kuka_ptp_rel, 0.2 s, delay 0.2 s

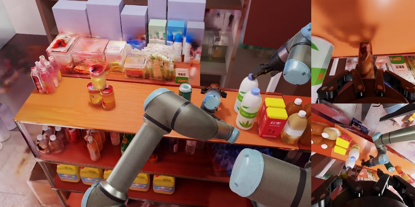R joints 46 -127 112 -94 -70 -40, 373 -352 415, 46 5 -89, -2 100 4, 88. L joints 31 -36 80 168 -68 -13, 663 -325 96, 73 -46 -51, 54 84 0, 51. Camera -331 309 1094, 69 -20 -70, -28 -96 0

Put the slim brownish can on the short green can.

L: PTP_REL {A1 0.26, A2 -6.44, A3 4.69, A4 1.68, A5 -0.21, A6 0.15}
L: GRIP(9.8)
